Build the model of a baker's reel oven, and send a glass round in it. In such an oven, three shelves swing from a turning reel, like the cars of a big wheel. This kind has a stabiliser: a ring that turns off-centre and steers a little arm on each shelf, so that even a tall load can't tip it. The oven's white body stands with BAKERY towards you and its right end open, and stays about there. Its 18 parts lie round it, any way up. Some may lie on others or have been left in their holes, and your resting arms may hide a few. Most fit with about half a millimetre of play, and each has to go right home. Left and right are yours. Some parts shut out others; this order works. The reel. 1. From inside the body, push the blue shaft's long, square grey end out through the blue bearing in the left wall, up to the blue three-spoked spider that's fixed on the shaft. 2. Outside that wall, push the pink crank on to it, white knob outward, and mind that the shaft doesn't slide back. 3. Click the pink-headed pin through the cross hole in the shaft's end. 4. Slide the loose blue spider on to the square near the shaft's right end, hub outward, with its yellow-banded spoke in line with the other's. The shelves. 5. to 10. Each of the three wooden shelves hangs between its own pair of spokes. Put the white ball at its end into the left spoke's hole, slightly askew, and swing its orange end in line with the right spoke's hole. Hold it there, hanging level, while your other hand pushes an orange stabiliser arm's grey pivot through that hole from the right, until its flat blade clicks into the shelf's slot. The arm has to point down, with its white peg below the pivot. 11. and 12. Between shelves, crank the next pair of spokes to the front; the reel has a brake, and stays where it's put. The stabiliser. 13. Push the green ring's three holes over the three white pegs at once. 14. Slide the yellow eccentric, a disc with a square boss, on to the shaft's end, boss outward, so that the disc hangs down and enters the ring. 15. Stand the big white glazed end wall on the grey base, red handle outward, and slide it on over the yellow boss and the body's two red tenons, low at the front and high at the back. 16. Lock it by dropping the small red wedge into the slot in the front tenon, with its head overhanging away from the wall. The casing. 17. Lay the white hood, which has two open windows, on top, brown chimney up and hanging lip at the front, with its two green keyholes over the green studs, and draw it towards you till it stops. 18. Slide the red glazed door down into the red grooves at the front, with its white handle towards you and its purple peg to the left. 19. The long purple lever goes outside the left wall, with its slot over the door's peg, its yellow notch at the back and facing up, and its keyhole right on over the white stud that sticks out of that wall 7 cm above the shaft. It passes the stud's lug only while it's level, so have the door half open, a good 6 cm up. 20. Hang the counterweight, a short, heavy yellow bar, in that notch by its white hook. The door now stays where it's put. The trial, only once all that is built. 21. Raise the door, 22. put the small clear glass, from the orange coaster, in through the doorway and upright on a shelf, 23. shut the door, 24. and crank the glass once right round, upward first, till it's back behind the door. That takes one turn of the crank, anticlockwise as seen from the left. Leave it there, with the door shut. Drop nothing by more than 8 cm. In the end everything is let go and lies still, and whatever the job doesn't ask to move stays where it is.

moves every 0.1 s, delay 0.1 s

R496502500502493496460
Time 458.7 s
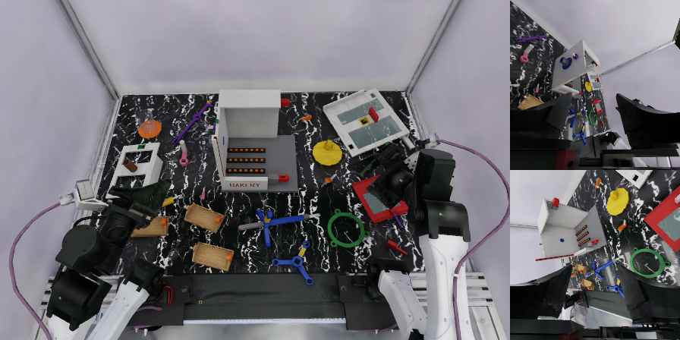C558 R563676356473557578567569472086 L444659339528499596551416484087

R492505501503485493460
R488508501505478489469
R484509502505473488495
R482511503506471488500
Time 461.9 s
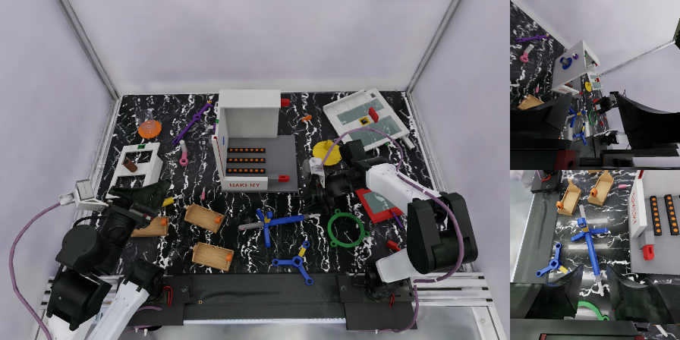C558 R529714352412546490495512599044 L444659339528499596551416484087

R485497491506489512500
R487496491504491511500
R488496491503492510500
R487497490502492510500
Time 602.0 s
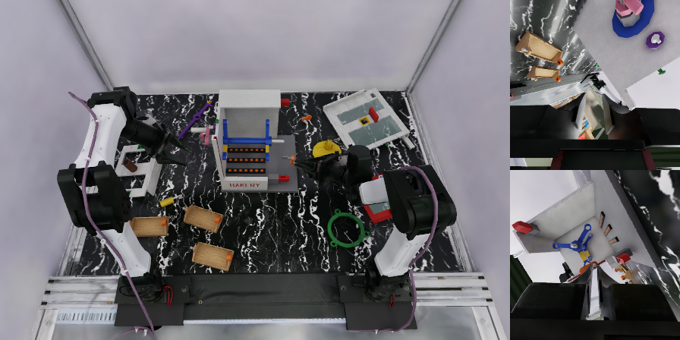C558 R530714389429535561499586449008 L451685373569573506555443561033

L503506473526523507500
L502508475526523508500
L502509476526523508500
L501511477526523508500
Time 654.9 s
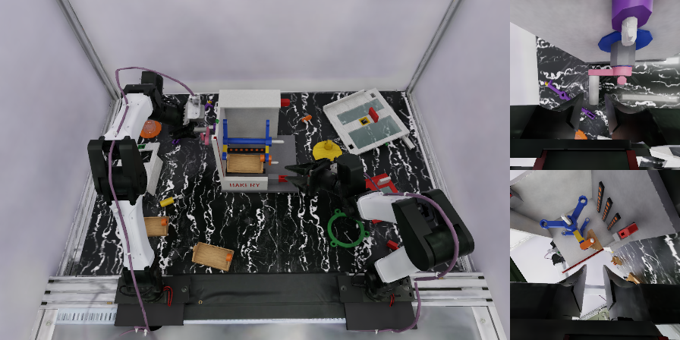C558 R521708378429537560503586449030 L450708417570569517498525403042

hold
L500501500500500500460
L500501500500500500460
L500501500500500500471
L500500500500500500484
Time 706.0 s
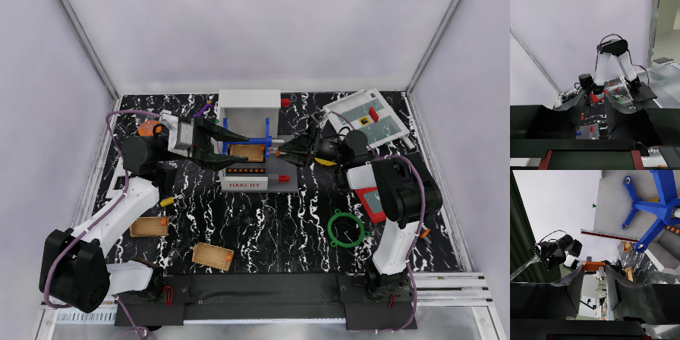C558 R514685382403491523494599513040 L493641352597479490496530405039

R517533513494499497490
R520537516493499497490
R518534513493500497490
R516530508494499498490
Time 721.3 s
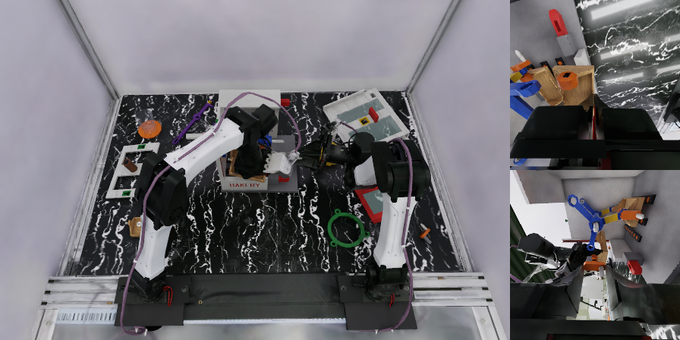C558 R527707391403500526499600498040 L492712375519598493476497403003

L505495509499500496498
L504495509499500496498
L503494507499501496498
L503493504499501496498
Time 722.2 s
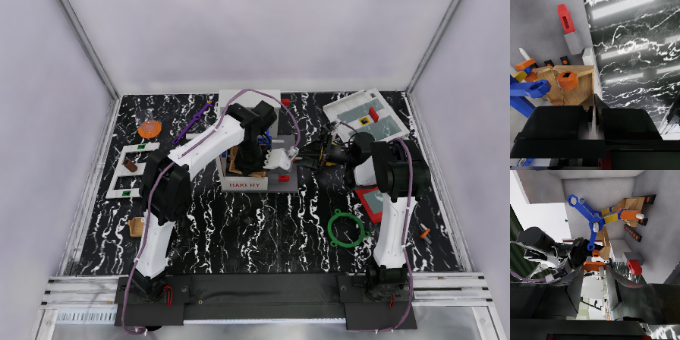C558 R527707391403500526499600498040 L492713378519598493477497403003

L503492499500501496498
L502494500500500497498
L501495500
L500495500
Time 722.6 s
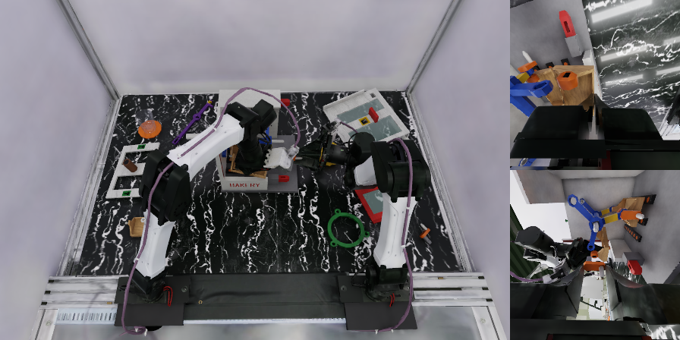C558 R527707391403500526499600498040 L493712378522597491476497403003

L500496500
L500496500
L500496500
L500496500
L500496500
L500496500
L500497500
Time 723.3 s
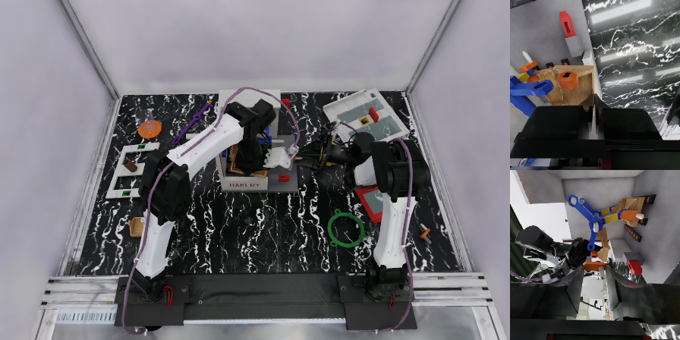C558 R527707391403500526499600498040 L493712378522597491477497403003

L500498500
hold
hold
hold
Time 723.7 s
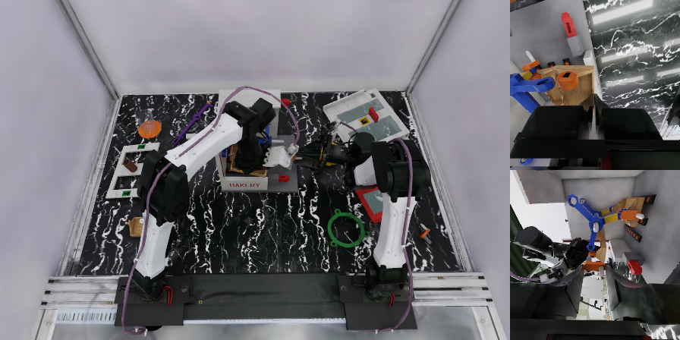C558 R527707391403500526499600498040 L493711378523597492477498403003

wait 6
L497500501500500499498
L495498501500500498498
L495498501
L496498500
hold
hold
hold
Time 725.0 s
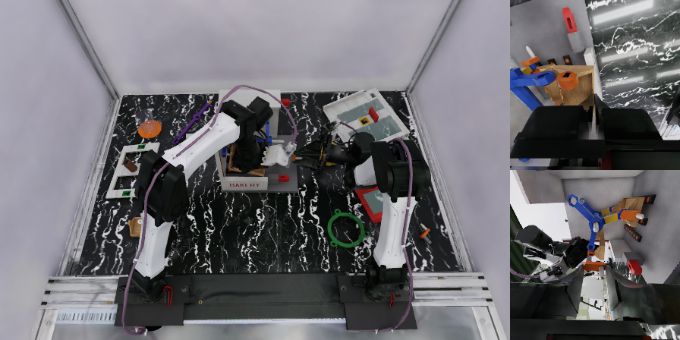C558 R527707391403500526499600498040 L491710379524597493478498403003

hold
L499501500500502498498
L498501502
L495501502
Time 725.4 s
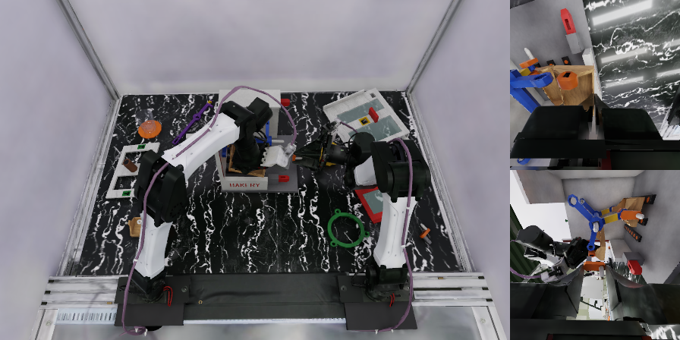C558 R527707391403500526499600498040 L491711378524597492477498403003

L494500502
L493501500
L493500500
L494501500
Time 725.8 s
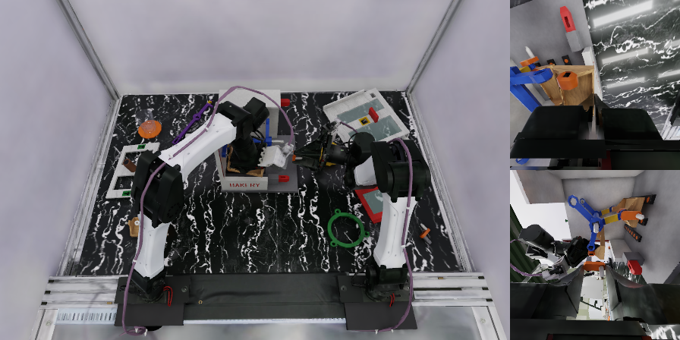C558 R527707391403500526499600498040 L490711378526596492475499403003

L494501500
L496502500
L497503500
L497502500
L497502500
L497502499
L497502499
L497502499
L497502499
L497502500
L498502499
L498501499
L498501499
L499501500
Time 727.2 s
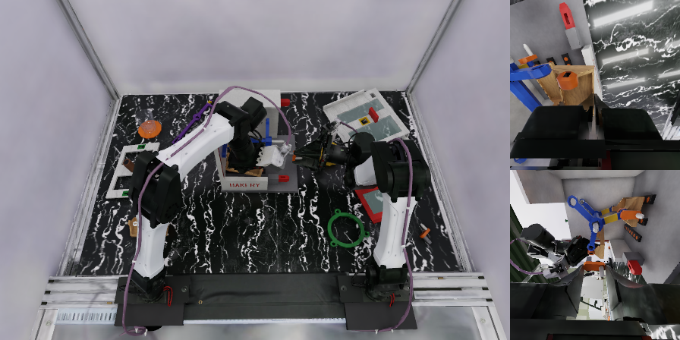C558 R527707391403500526499600498040 L489711378526596492476499403003

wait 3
L501500503499492500498
L502500505499485500498
L503500507499482500498
L504500508499481501498
L504500509499484501498
L505500510498485501498
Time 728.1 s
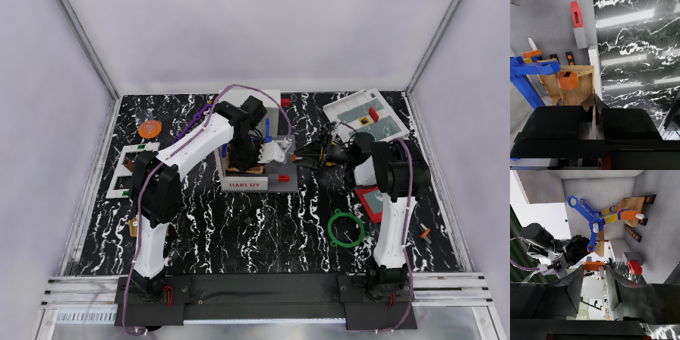C558 R527707391403500526499600498040 L490710380528596496486500401003

L503502508498489501498
L503502506499492501498
L501502504499495501498
L501502504499495501498
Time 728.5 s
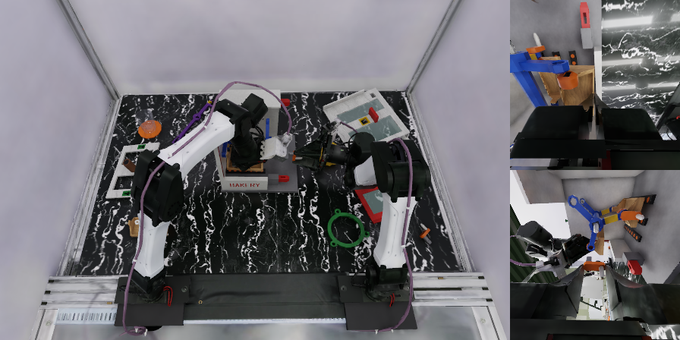C558 R527707391403500526499600498040 L490710381528596497493499400003

L501502504499495502498
L501502504499495501498
L501502504500496501498
L500502502
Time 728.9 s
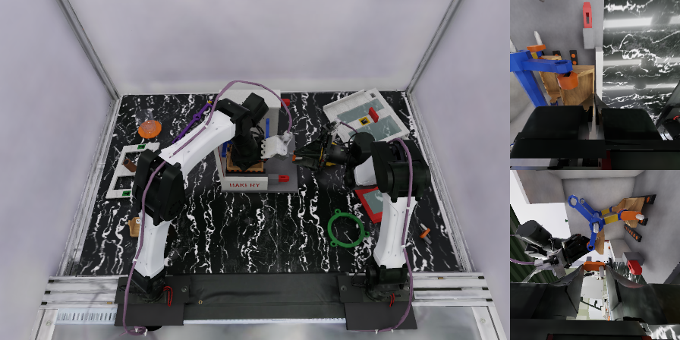C558 R527707391403500526499600498040 L491710381528596497496498400003

L500502501
hold
hold
hold
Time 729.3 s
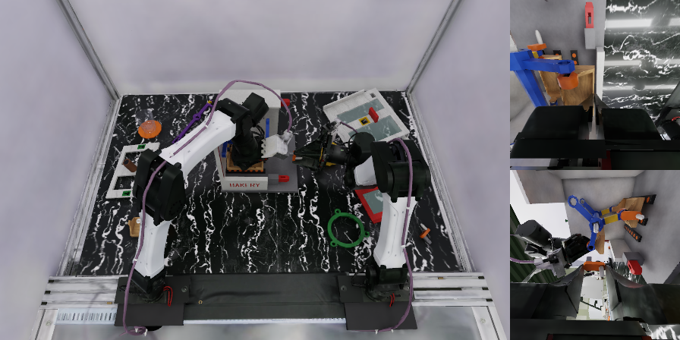C558 R527707391403500526499600498040 L491710382528596498498498400003

R493500499501501499490
R487499499
R484499499
R482498499500501498490
R483498499
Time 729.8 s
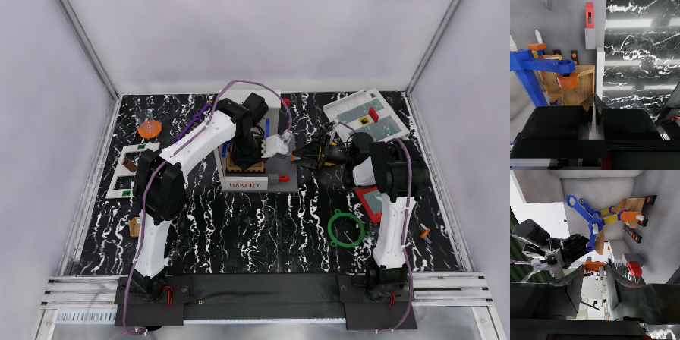C558 R525707391403500526500600499040 L491710382528596498498498400003

R486496500500502498490
R488494501501503498490
R488493501502503498490
R488493500502502498490
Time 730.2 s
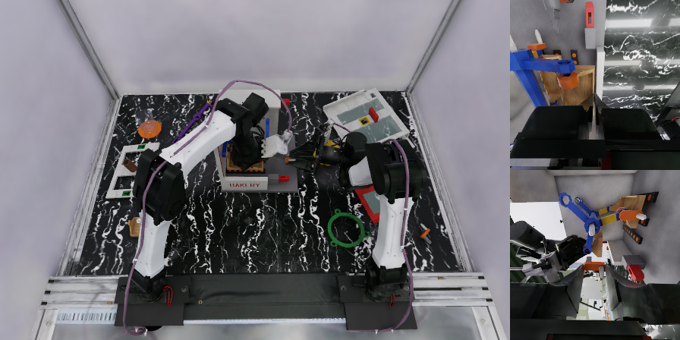C558 R522708391403502526502600498040 L491710382527596498498498400003

R490494500
R493495500
R495494500
R496493500
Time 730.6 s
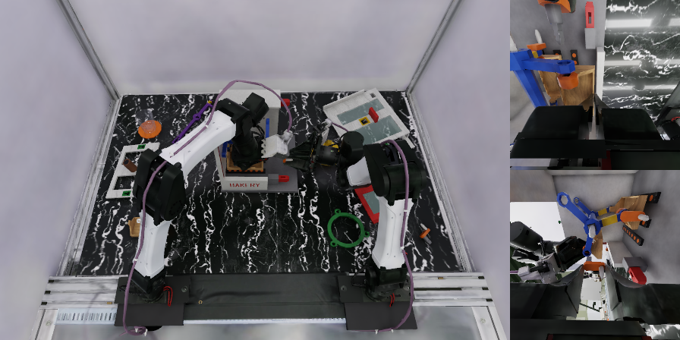C558 R520708391404503526503600498040 L491710382527596498498498400003

R496493500
R496492499
R497493499
R498496499
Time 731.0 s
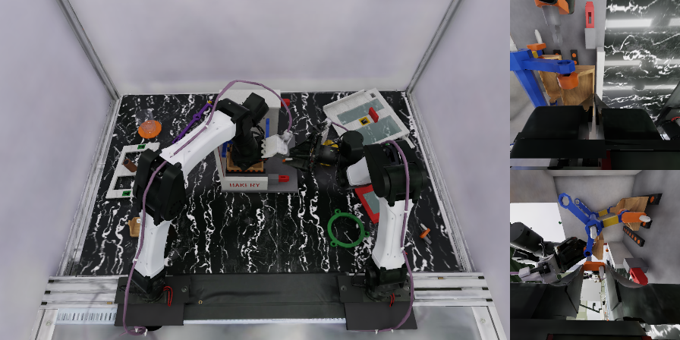C558 R519707391404503527503600499040 L491710382527596498498498400003

hold
R500503500
R500503499
R500503499
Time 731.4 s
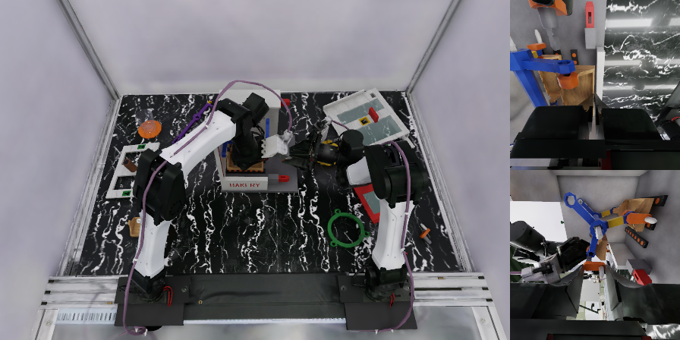C558 R519706391404503527503600500040 L491711382527596498498498400003

R500503499
R500502499
R500502499
R500502499
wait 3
R497501499500501501490
R495501497501502502490
R494501497501502502490
R496500498502502502490
R499499502
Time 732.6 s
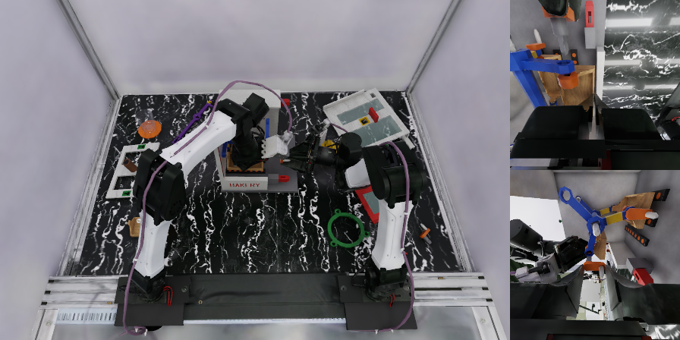C558 R517706389404503528503600500040 L491711382527596498498498400003

R501500503
R501501503
R501501502
R501502502
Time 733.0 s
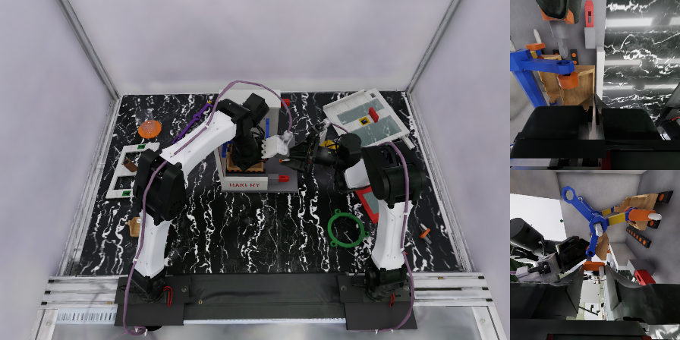C558 R517706389404501529502600502040 L491711382527596498498498400003

R500502501
hold
hold
hold
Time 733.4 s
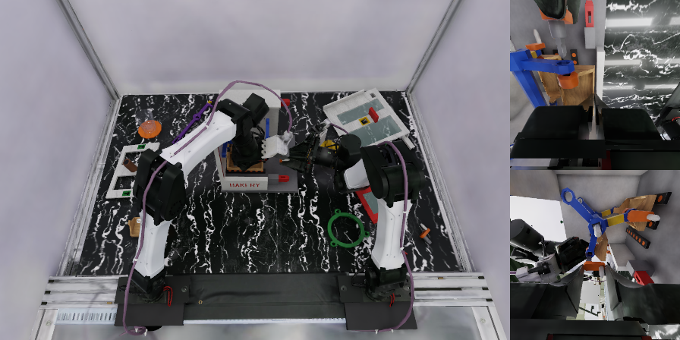C558 R517706390404501529501600501040 L491711382527596498498498400003

R499501500
R497501500
R498501500
R498501500
hold
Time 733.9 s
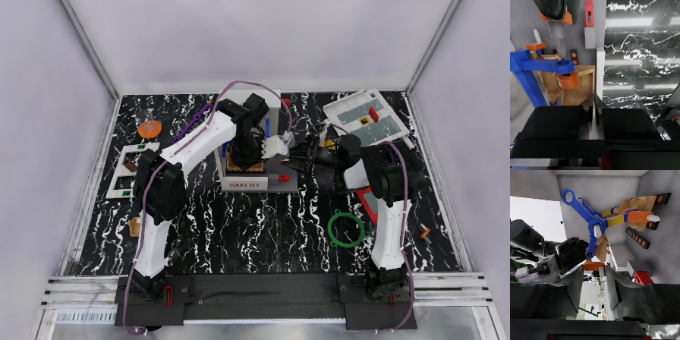C558 R517706390404501530501600501040 L491711382527596498498498400003

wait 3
R496500501
R495500502500501500490
R494500502
R495499502
R496498502
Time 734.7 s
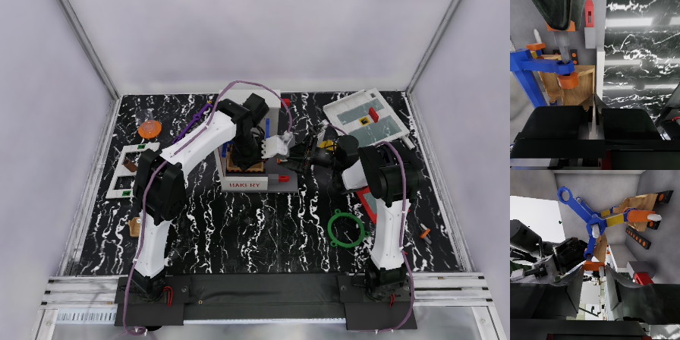C558 R515707389405501530502600501040 L491711382527596498498498400003

R496498502500500500490
R497498501
R498498501
R499498501
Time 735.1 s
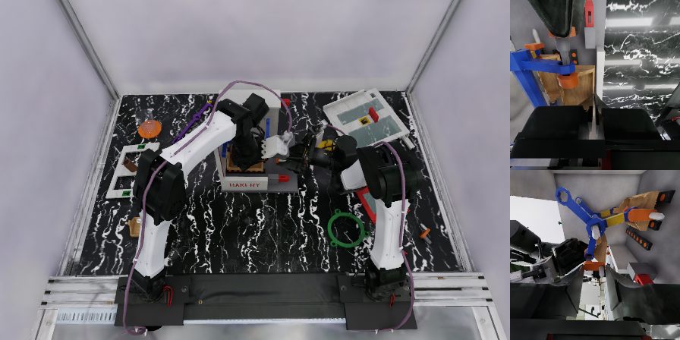C558 R514707390405501530502600501040 L490711382527596498498498400003

R499498501
R499498501
R499498501
R499498501
R499499501
R499499501
R499499501
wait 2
R499499502
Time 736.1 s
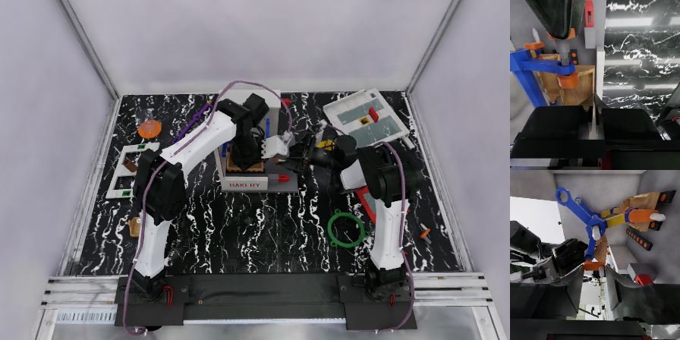C558 R514707390405501530502600501040 L490711382527596498498498400003

R497499503
R496499503
R495500502
R495501501
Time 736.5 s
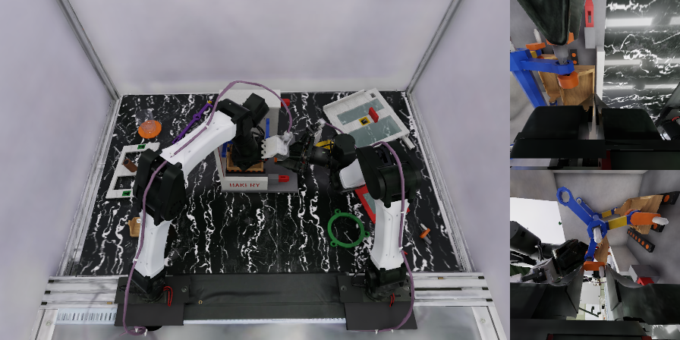C558 R513706390404501529502600501040 L490711382527596498498498400003

R495501501
R494501501
R494500501
R495500501
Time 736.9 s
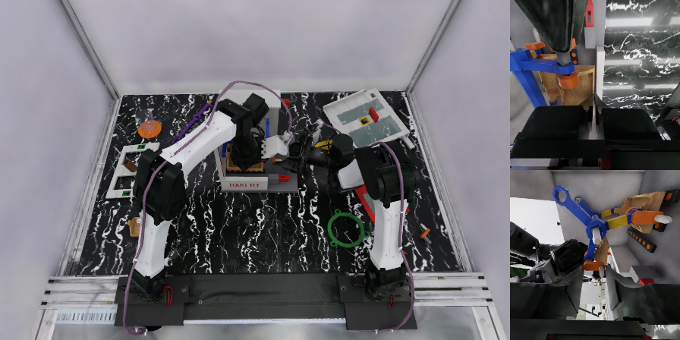C558 R512707390404502529502600500040 L490711382527596498498498400003

R496499501
R497499501
R498499501
R498499501
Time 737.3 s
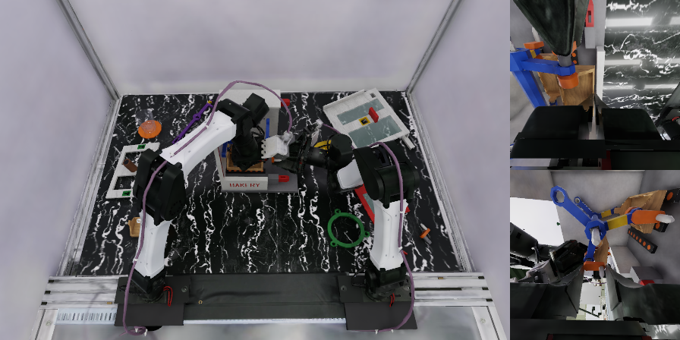C558 R511707390404502529502600500040 L490711382527596498498498400003

R498499501
R498499501
R498499501
R498499501
R498499501
R498499501
R498499501
R499499501
hold
R504500500
R505500500
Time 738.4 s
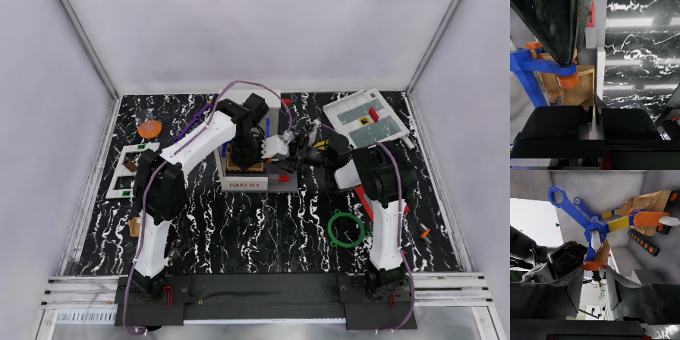C558 R509707390405502530502600500040 L490711382527596498498498400003

R505500500
R502500499
R498500497500498500490
R495500496
R493500496500497500490
R492499496501497500490
R489499495501496500490
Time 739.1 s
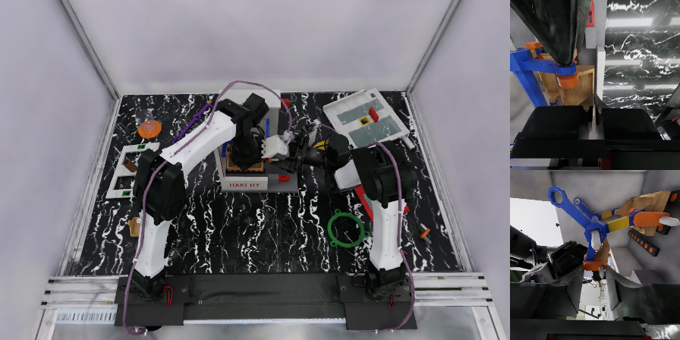C558 R509707390405502530502600501040 L490711382527596498498498400003

R490499495501496500490
R490499495501497500490
R491499495500497500490
R491499495500497500490
R491499495500497500490
R491499495500497500490
R491499495500497500490
R491499495500497500490
R491499495500497500490
R491499495500497500490
R491499495500497500490
R491499495500497500490
R491499495500497500490
R494499496
R496500498500499500490
R499500500
R500500500500500500490
R499500500500500500524 L500499500500501500524
R499500500500500500524 L500499500500501500524
R499500500500500500523 L500499501500501500521
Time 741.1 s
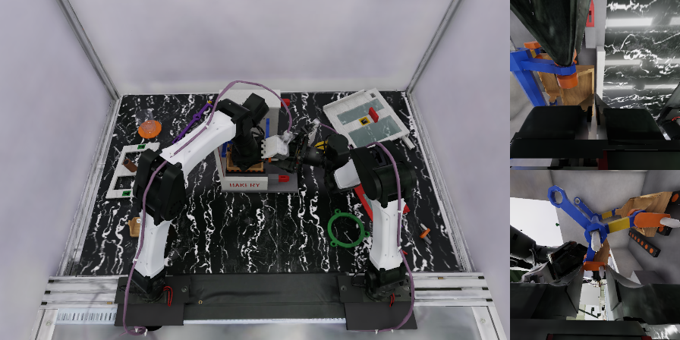C558 R509707390404501529502600501050 L490711381526596497498498400015

L502499503
R502502501 L503499504
R502502501 L503499504
R502502501 L503499503
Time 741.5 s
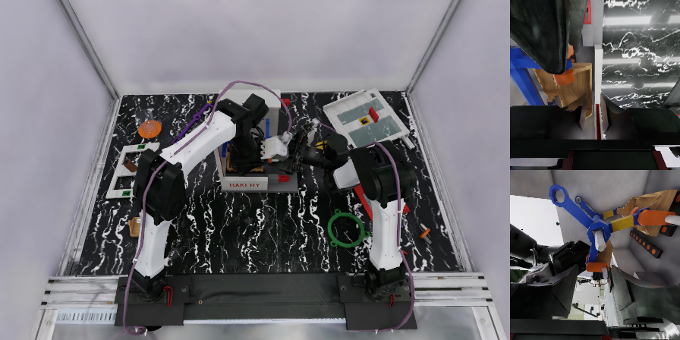C558 R508706390404501529501600502062 L490711381526597496498497400026

R502502501 L502499503
R502502501 L502500503
R501502501 L502500502
R501502500 L502500502
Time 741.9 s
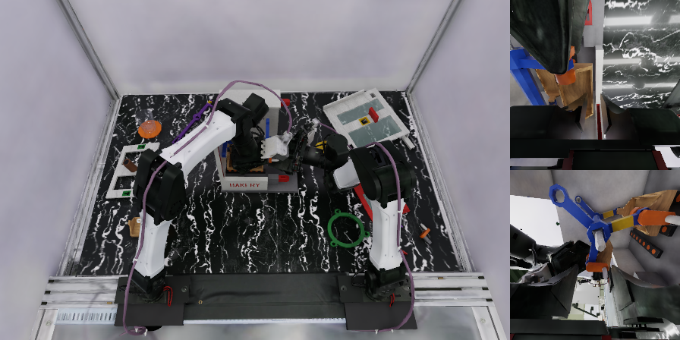C558 R508706390404501529501600502062 L490711381526597497497497400026

hold
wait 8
R506500496500499500500 L494494495498500501500
R510498492502497501500 L488488490496500503500
R519498488501497500500 L486476490496500502500
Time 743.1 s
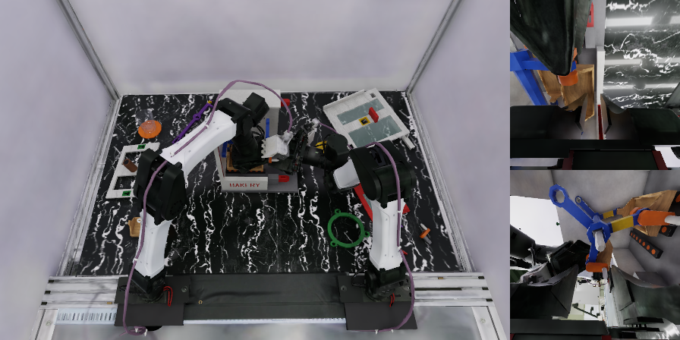C558 R508706390404501529501600502062 L490710382527596497497498400026

R527497487502497500500 L484466491496499502500
R535496485502498500500 L495460493496497494517
R539491484504498501500 L507459492494495487517
R528486485506497501500 L507474489493496489512
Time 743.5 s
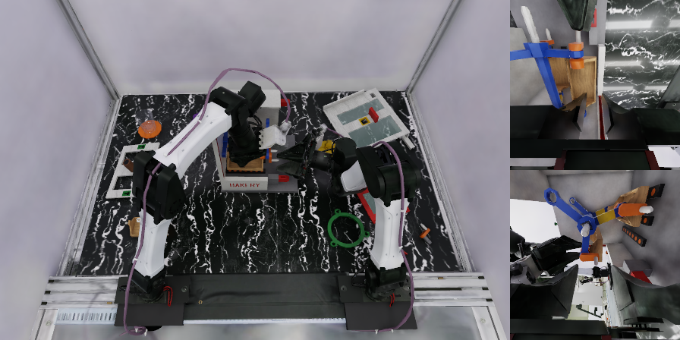C558 R516710388405504531502600496062 L490700383531595499499499400036

R516482488508497501500 L515480484490494486500
R504481491509496501500 L521483481487493483500
R500482491508496501500 L527478480486493478500
R500484492507496501500 L530471481486493475500
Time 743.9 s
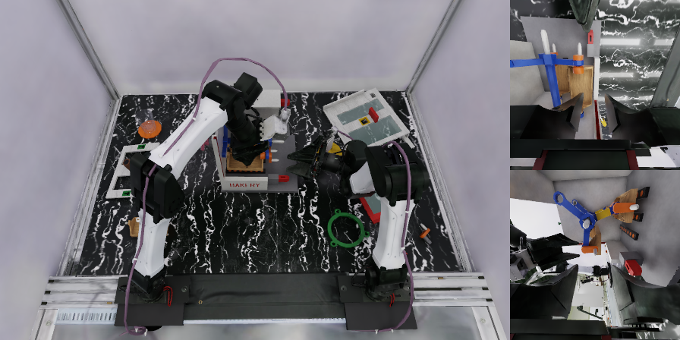C558 R523710388406503533502600496062 L495694381544590494502492400042

R499485492507496501500 L529463484489495473500
R499485492507496501500 L526457485491497472500
R499486492506497501500 L515452491500501474500
R500487494505497501500 L505450496506504476500
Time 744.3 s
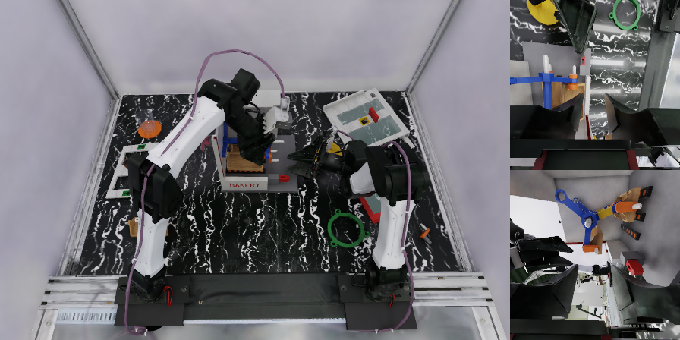C558 R522709387405502532502600497062 L503689378563577488504481402042

R500490496504498500500 L491453506515507482500
R500495498 L483456513521508486500
L475462519526508491500
R500503501 L471463521529508493500
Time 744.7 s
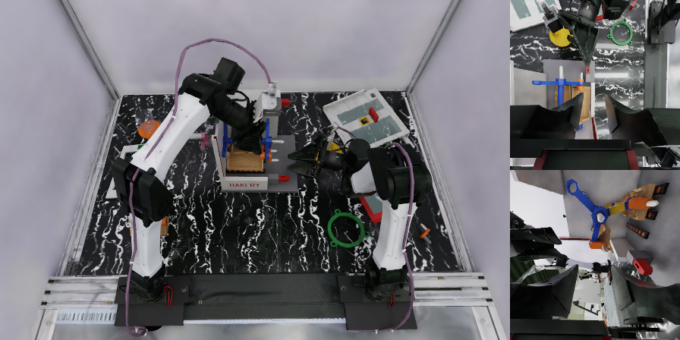C558 R522705386404500529501600502062 L501678382574567493498492400042

R500504501 L478468514524507495500
R500504501 L477467513525507497500
R500503501 L475468513526507498500
R500503501 L479473510522506498500
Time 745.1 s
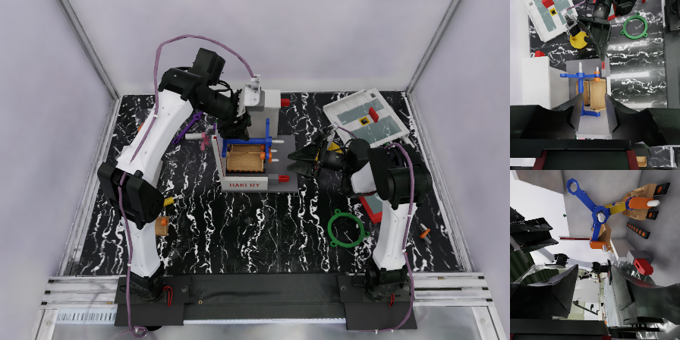C558 R522705386404500529501600503062 L494672388576565503493513401042

R500503501 L471472514524506500500
R500503501 L467472515526507502500
R500502501 L474478510521506503500
R500502501 L468482510522506506500
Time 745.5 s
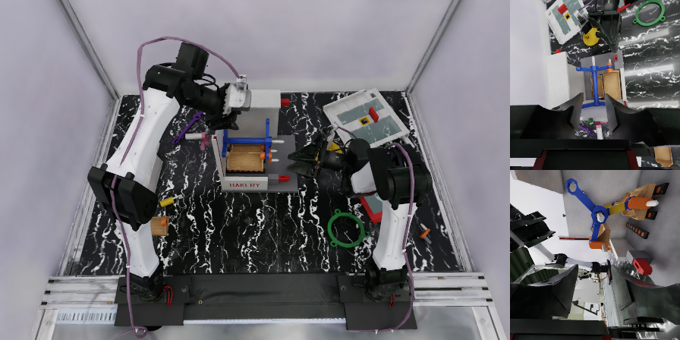C558 R522706386404500529501600503062 L486667394576564512488532406042

L464484509522507508500
L466486505519506508500
L460494505515504509500
L458501504511503510500
